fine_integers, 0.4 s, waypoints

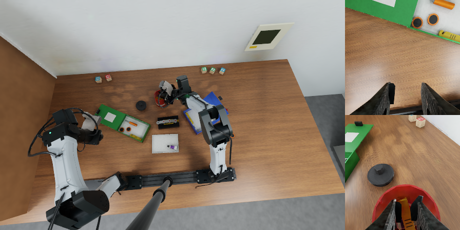R 480 21 115, 31 84 -45, 93 -36 -3, 24. L 229 331 194, 18 -4 -98, -21 -98 0, 36. Camera 55 -27 896, 34 -2 -94, -8 -100 -1
47982,2080,11507,-18656,-12509,-11249,2439,22863,33105,19386,30900,-3263,2909,3567

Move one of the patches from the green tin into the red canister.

48792,2357,14903,-18481,-12607,-11615,2406,25576,29530,15425,31215,-1426,1501,4096
